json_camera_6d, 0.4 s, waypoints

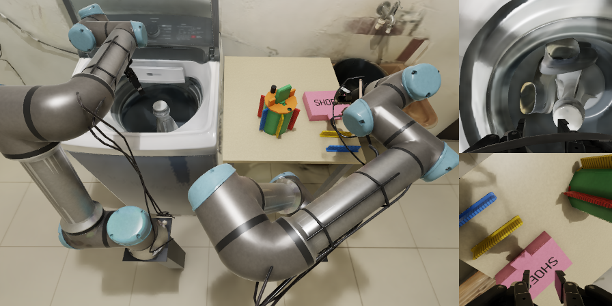R 384 -161 796, -7 -4 100, -77 -64 -8, 36. L -379 -267 990, 29 67 69, -49 -51 71, 45. Camera 1611, 2 -52 -85
{"right": {"position": [0.384, -0.161, 0.796], "rotation": [-0.640, 0.769, -0.020, -0.765, -0.639, -0.080], "gripper": 0.036}, "left": {"position": [-0.379, -0.267, 0.990], "rotation": [-0.825, 0.536, -0.176, -0.485, -0.515, 0.707], "gripper": 0.045}}

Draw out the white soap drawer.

{"right": {"position": [0.411, -0.124, 0.845], "rotation": [-0.990, 0.131, -0.044, -0.122, -0.979, -0.167], "gripper": 0.036}, "left": {"position": [-0.348, -0.395, 1.010], "rotation": [-0.996, 0.084, -0.015, -0.083, -0.925, 0.370], "gripper": 0.031}}
